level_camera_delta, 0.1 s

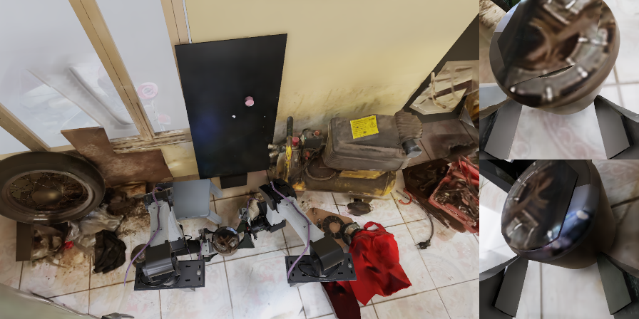R 7 1355 301, -92 29 -26, -9 50 86, 85. L -99 1362 282, 91 35 22, 14 23 -96, 87. Camera 1413, 1 89 46, 100 -1 0

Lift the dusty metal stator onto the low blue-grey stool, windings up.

R492497489494496499482 L512493497502505494489
